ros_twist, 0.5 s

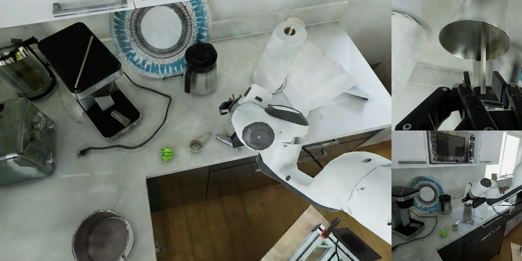R 596 -220 193, 57 -47 -67, 48 86 -19, 33. Camera 305 210 930, 35 -29 -89, -65 -76 -1

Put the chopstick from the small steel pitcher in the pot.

twist: {linear: {x: 0.005, y: -0.005, z: -0.006}, angular: {x: 0.01, y: 0.01, z: -0.01}}
gripper: {position: 0.000}
